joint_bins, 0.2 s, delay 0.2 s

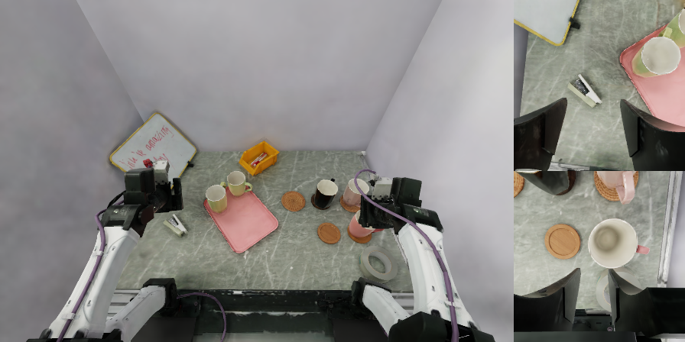R joints -17 57 50 -49 -10 -14, 232 -358 165, 60 -2 -80, -1 -100 1, 38. L joints 1 54 54 -40 -4 -2, 274 321 221, 77 9 -63, 10 -99 -2, 73. Camera -120 8 816, 66 2 -75, 1 -100 -1

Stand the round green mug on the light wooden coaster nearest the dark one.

118 121 128 122 133 134 108 119 146 135 137 132 131 193
